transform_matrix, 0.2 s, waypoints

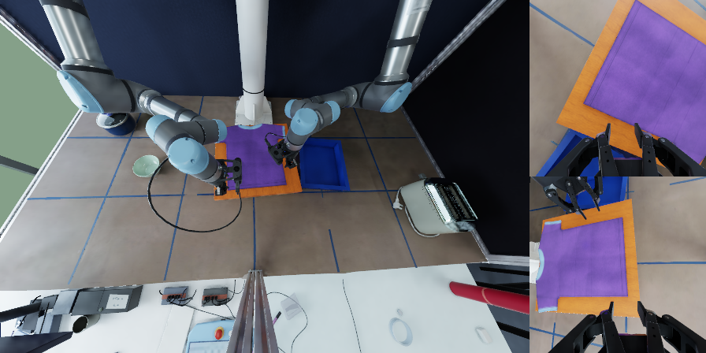R 613 -123 223, -18 10 -98, 98 1 -18, 49. L 488 147 165, -8 -5 -100, -86 -50 10, 50. Camera 861 -1 815, -41 7 -91, 5 100 5
right matrix: 0.003 0.983 -0.183 0.613 0.995 0.015 0.097 -0.123 0.098 -0.182 -0.978 0.223; gripper: 0.049
left matrix: 0.506 -0.858 -0.084 0.488 -0.862 -0.504 -0.047 0.147 -0.002 0.096 -0.995 0.165; gripper: 0.050

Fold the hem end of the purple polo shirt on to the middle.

right matrix: 0.003 0.983 -0.182 0.613 0.995 0.014 0.097 -0.123 0.098 -0.182 -0.978 0.224; gripper: 0.050
left matrix: 0.729 -0.681 -0.063 0.413 -0.683 -0.730 -0.016 0.153 -0.035 0.054 -0.998 0.143
